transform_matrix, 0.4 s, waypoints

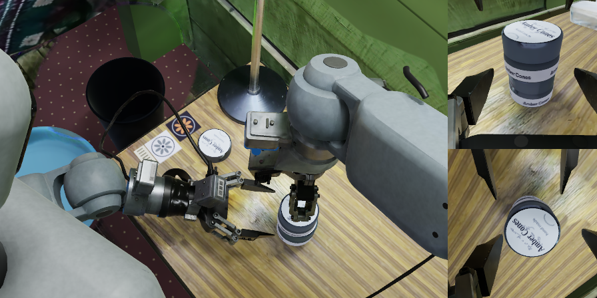R 362 -152 130, 0 0 -100, 87 50 0, 77. L 335 -125 77, 49 -83 -27, -86 -51 0, 77. Camera 22 -237 960, 37 25 -89, 55 -83 0
right matrix: -0.496 0.868 0.001 0.362 0.868 0.496 0.001 -0.152 0.001 0.001 -1.000 0.130; gripper: 0.077
left matrix: 0.138 -0.863 0.486 0.335 -0.231 -0.505 -0.832 -0.125 0.963 0.003 -0.269 0.077; gripper: 0.077

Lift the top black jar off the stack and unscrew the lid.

right matrix: -0.459 0.888 0.003 0.358 0.888 0.459 -0.002 -0.165 -0.003 0.002 -1.000 0.131; gripper: 0.078
left matrix: 0.139 -0.863 0.486 0.336 -0.231 -0.505 -0.831 -0.125 0.963 0.003 -0.270 0.077; gripper: 0.078
